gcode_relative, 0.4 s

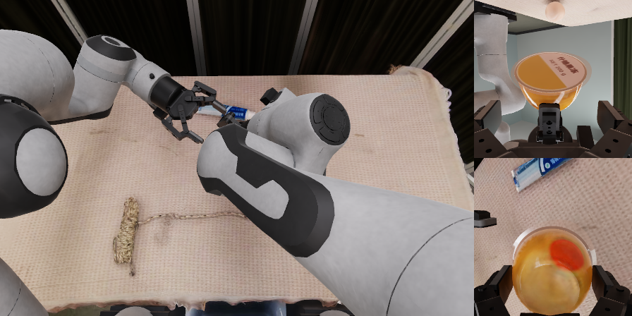R 441 -1 213, 30 39 -87, -46 -74 -49, 70. L 479 55 221, -55 -83 -13, 83 -56 4, 85. Camera 157 -12 828, 37 1 -93, 1 -100 -1

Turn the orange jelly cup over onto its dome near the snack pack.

T1 G91 G1 X-0.3 Y-0.2 Z-0.4 A0.0 B0.0 C0.0 S30.0
T2 G91 G1 X-28.2 Y-41.8 Z-8.6
